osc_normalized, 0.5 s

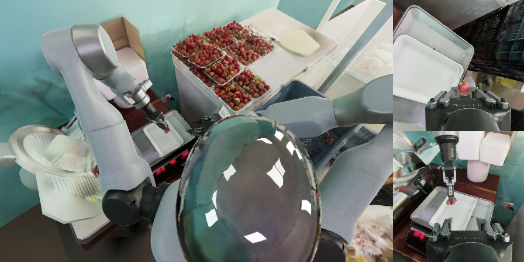R 369 159 322, 23 74 -63, 95 -30 -1, 50. L 369 283 253, -11 -49 -87, -19 -85 50, 24. Camera -56 36 1045, 49 11 -87, 22 -98 0

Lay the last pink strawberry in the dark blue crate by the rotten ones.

[-0.066, 0.349, -0.166, 0.040, -0.012, 0.110, -0.01, -0.005, -0.004, 0.003, -0.004, 0.002, 0.004, 0.56]
